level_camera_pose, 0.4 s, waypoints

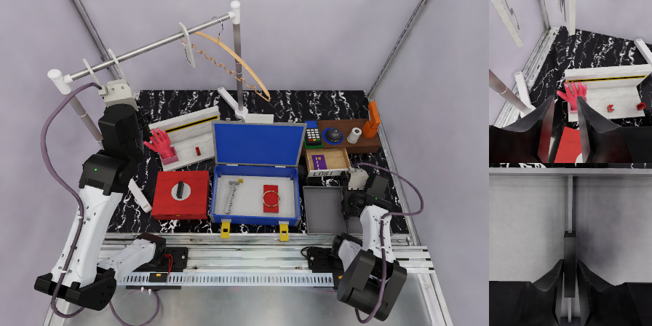R 374 920 341, 1 88 48, 100 -2 0, 13. L -301 566 467, -29 25 92, 96 3 29, 24. Camera 947, 0 86 50, 100 0 0
R593730335501588548600498500013 L425642367471525592596503529024

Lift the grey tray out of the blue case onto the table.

R593730336499587549600500501000
